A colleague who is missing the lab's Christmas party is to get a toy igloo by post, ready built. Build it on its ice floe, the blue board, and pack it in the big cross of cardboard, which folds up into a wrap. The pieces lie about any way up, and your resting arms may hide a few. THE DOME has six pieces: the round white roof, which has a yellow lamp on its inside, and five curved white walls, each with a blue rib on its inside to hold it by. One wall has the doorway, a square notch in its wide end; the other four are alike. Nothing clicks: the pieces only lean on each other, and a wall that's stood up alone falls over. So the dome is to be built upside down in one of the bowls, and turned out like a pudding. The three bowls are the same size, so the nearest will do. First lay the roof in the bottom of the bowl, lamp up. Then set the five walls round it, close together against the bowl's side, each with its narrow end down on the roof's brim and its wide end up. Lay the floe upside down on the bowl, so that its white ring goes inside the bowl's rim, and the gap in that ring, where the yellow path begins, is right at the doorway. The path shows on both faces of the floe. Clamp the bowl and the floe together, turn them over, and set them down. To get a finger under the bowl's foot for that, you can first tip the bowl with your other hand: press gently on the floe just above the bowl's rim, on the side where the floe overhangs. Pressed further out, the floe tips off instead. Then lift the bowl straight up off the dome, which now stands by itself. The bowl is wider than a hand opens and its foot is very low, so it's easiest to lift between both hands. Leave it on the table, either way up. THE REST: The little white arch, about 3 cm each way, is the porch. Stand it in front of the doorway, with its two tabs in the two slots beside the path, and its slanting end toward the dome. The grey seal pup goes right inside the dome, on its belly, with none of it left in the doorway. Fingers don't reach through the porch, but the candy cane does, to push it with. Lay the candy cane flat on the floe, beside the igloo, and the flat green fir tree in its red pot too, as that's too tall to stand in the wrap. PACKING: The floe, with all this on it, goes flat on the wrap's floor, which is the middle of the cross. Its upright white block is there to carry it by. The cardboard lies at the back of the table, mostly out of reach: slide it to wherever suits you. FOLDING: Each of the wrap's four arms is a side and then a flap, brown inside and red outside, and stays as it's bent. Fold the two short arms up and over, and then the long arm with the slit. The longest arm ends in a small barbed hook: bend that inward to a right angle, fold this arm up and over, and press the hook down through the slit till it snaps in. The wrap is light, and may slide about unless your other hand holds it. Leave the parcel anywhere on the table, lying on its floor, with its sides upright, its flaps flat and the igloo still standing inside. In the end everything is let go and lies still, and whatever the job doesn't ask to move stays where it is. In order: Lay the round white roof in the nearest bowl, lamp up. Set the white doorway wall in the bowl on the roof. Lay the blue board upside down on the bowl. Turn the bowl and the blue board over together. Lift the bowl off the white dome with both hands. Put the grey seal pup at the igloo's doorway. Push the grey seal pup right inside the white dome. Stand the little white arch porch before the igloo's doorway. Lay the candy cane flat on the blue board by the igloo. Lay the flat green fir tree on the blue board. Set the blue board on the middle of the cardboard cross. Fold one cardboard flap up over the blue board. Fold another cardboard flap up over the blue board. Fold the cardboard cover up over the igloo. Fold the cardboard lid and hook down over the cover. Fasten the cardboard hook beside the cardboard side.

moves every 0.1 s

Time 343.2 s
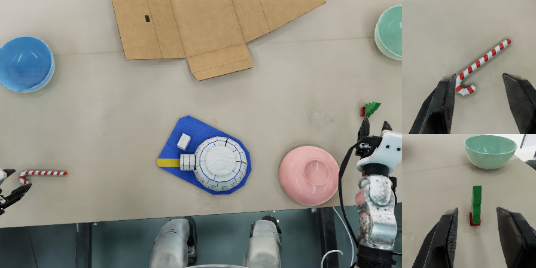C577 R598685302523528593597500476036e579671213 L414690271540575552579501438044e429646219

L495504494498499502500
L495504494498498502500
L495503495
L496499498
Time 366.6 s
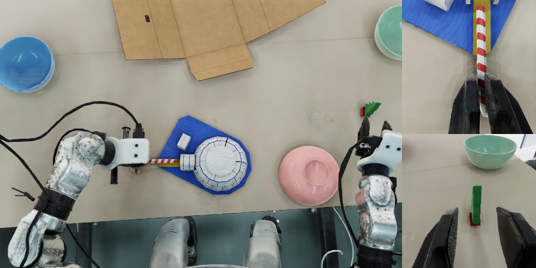C577 R598685302523528593597500476036e579671213 L477701280559581499500499400007e437658238

L516499502
L517499501
L517500501
L517499500
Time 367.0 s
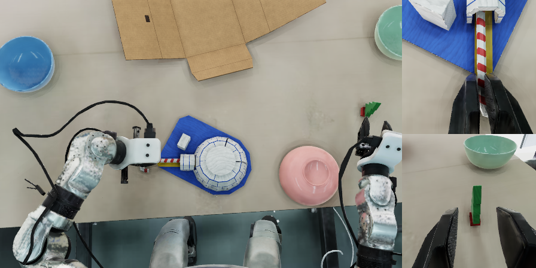C577 R598685302523528593597500476036e579671213 L482701280558581500500500400007e439659239

L518499500
L518499500
L512499501
L510499501
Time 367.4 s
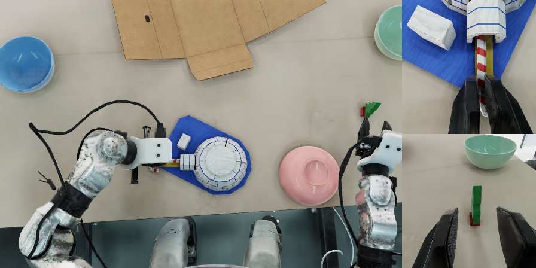C577 R598685302523528593597500476036e579671213 L487701280558581499500499400007e440660241

L510499501
L510499500
L509499500
L510499501
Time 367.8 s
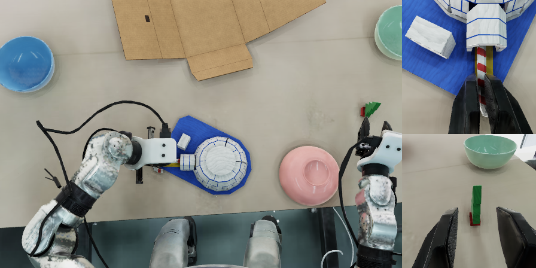C577 R598685302523528593597500476036e579671213 L489701280558581499500499400007e441660242

L509498501
L508498501
L509498501
L509499501
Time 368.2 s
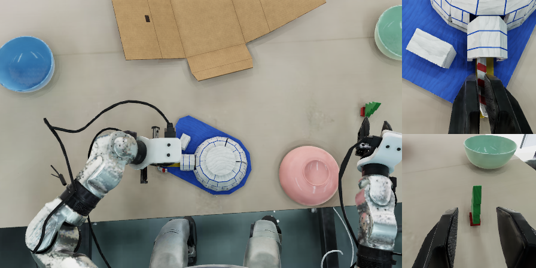C577 R598685302523528593597500476036e579671213 L492701280558581499500499400007e442661243

L506499500
L503499501
L503498501
L502498501
L502498501
L503498501
L503498501
L502498501
L503498501
L503498501
L503498501
L503498501
L503498501
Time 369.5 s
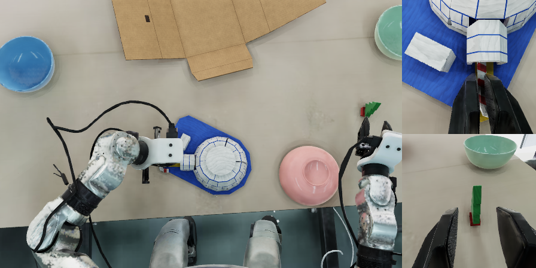C577 R598685302523528593597500476036e579671213 L492701280558581499500499400007e443661243

L503498501
L502499501
hold
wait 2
L496499500
